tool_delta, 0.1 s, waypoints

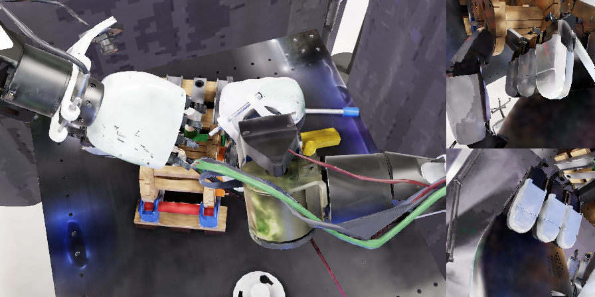R 20 592 311, -47 89 2, -12 -4 -99, 12, tips 33 88 69, 33 50 74, 25 75 6, 39 75 -6, 52 74 -22. L -92 567 319, -1 100 2, 100 2 -8, 12, tips 23 -86 66, 22 -47 69, 23 -72 9, 39 -70 -3, 56 -67 -12. Camera 698, 0 87 49, 100 0 0

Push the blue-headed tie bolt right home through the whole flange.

R505501500500500500516t500504501i500497501 L499494500499501501488i500500500m500500500
